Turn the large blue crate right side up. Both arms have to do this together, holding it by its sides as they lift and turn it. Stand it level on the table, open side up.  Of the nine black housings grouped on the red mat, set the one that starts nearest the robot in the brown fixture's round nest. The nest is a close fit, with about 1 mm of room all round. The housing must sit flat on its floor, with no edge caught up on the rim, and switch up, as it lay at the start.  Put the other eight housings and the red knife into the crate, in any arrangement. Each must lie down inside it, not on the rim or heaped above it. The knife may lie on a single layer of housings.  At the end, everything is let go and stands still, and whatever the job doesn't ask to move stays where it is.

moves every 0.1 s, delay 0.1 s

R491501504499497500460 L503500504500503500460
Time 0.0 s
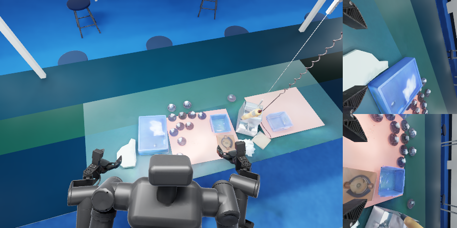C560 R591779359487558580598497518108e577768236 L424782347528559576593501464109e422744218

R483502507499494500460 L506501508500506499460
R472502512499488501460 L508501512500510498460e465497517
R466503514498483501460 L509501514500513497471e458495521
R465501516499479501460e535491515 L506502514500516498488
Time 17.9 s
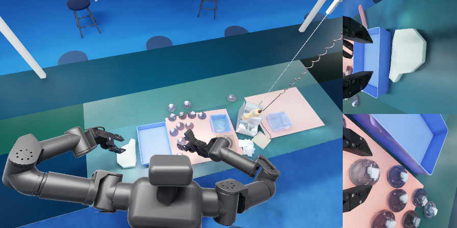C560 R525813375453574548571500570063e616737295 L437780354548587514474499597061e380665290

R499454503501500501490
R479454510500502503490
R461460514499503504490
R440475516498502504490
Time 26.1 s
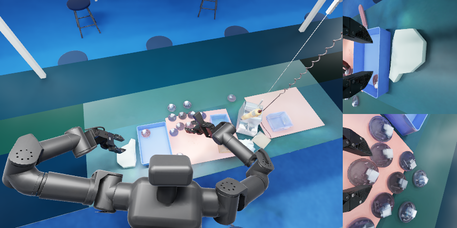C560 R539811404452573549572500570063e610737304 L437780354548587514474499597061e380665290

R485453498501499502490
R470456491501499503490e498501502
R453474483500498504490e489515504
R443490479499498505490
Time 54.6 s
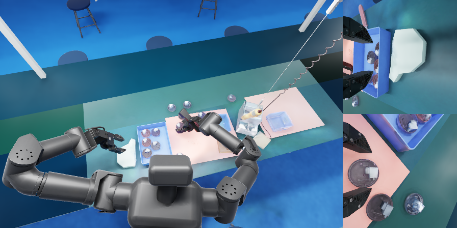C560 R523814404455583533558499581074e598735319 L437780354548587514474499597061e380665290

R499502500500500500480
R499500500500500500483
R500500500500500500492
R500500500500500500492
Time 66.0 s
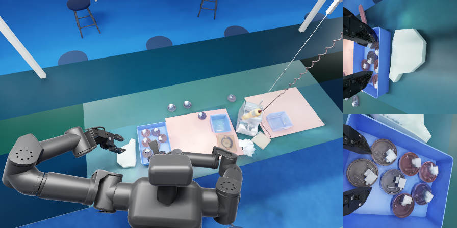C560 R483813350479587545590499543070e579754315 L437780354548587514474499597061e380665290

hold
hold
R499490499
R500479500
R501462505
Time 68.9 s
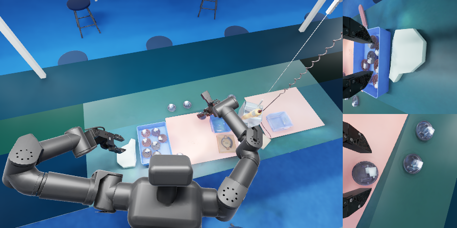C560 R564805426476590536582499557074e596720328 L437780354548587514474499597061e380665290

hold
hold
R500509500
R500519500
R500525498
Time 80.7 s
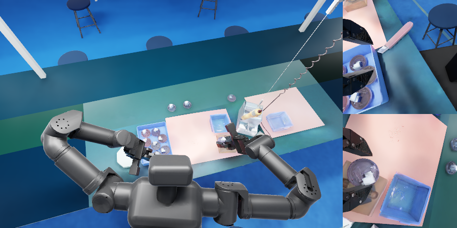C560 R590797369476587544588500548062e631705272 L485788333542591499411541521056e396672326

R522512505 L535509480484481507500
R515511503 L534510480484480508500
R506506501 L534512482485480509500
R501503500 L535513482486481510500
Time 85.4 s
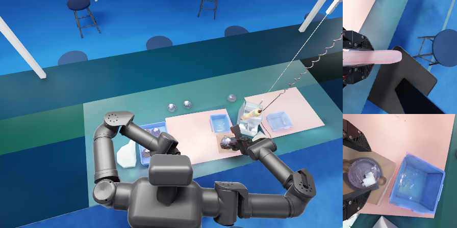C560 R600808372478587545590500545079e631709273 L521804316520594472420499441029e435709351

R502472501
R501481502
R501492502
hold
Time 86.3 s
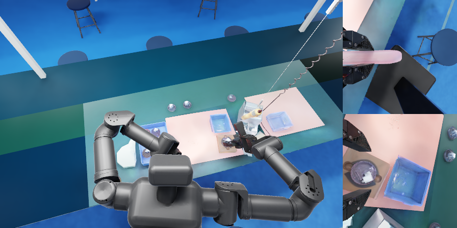C560 R601794371476584549589500545079e631699268 L521800314519594471420498441029e435707351

R520483460509500503500 L483476531501500500490
R520487456510500504500 L472490544500501502490
R518491462507501503500 L465500553499501503490
R514494469503501502500 L465502553499502501490
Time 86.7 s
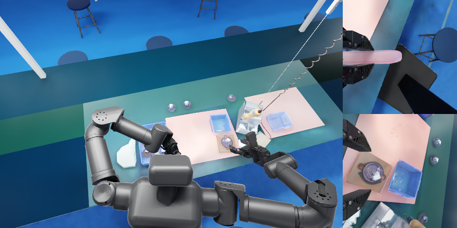C560 R607786359470574560589499545079e628680257 L513792325517594470418496443029e425699349

R506495486 L465503552499503500490
R503499495 L464503550500505499490
L465502550501505498490
L464502550502505498490
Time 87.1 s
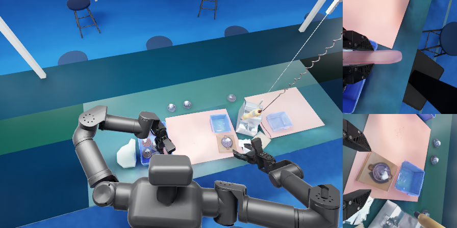C560 R610785353470573562589499545079e626676253 L498792344515593467414497450029e412698345

R500498501 L467504547503504499490
R500498501 L469507544503503499490
L477517532
L482527523
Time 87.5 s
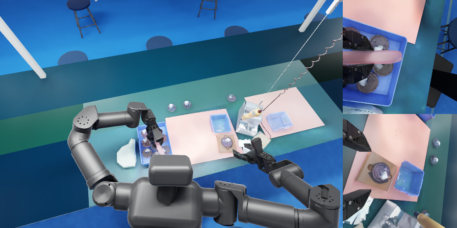C560 R610785353470572562589499545079e626676253 L487793359515594469410500456029e407699342

L492529510
L497527504
L500520500
L499515500
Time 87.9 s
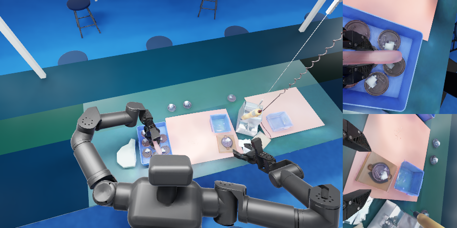C560 R610785353469572562589499545079e626676253 L482804364515594470411500455029e409704343

L500508501
L500504501
hold
hold
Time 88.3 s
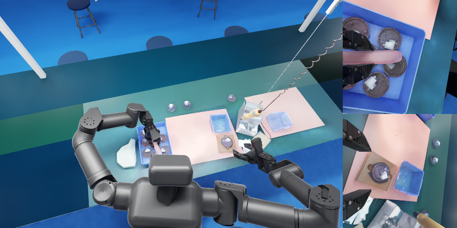C560 R610785353469572562589499545079e626676253 L482807364515594470411500455029e409706343

L500501501500500500520
L500501500500500500520
L500501500500500500517
L500501500500500500507
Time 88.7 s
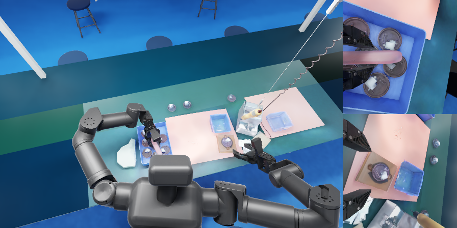C560 R610785353469572562589499545079e626676253 L482807365515594470411500455044e409706343

hold
hold
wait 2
L500490500
L500481500
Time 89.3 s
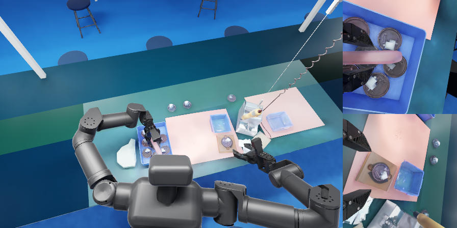C560 R610785353469572562589499545079e626676253 L482807365515594470411500455048e410706343

L498466499
L498456498
L491452492
L484454485
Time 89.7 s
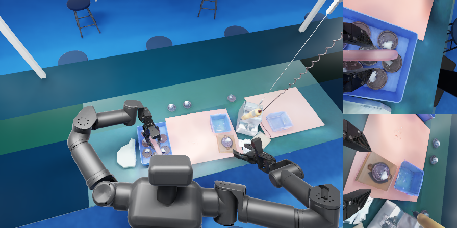C560 R610785353469572562589499545079e626676253 L480794363515594469411499455048e405700340

L476460478
L474465474
L478474478
L484481483
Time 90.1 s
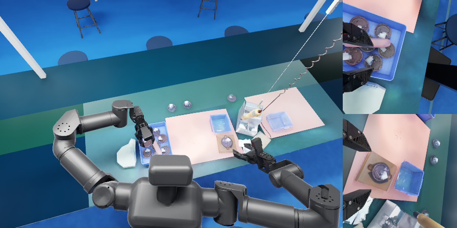C560 R610785353469572562589499545079e626676253 L472779354515594470411500455048e393693331

L492490491
L498496497
hold
hold
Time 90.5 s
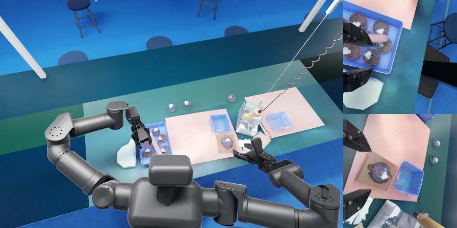C560 R610785353469572562589499545079e626676253 L469776351515594470411500455048e389692327

hold
hold
hold
hold
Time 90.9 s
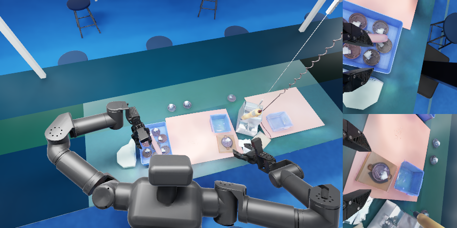C560 R610785353469572562589499545079e626676253 L469776351515594470411500455048e389692327

hold
hold
hold
hold
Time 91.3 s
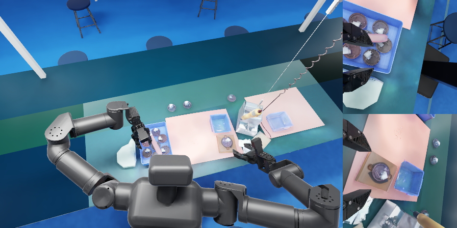C560 R610785353469572562589499545079e626676253 L469776351515594470411500455048e389692327

hold
hold
hold
hold
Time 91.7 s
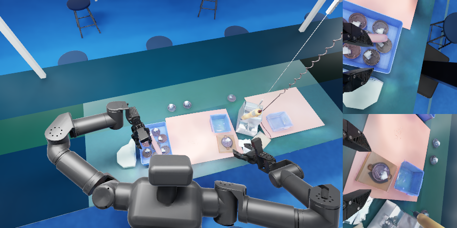C560 R610785353469572562589499545079e626676253 L469776351515594470411500455048e389692327

done
